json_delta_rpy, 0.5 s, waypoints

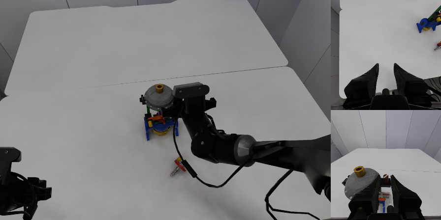R 443 -47 192, 95 13 -27, 13 -99 -2, 23. L 220 319 176, 50 -5 -87, -11 -99 0, 36. Camera 14 44 688, 60 -6 -80, -10 -99 0

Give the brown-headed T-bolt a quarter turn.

{"right": {"position": {"x": 0.9, "y": -1.6, "z": -0.8}, "rotation": {"roll": 0.0, "pitch": -0.3, "yaw": 4.8}, "grip": 0.00}, "left": {"position": {"x": 0.2, "y": 0.0, "z": 0.1}, "rotation": {"roll": 0.0, "pitch": 0.0, "yaw": -0.1}}}
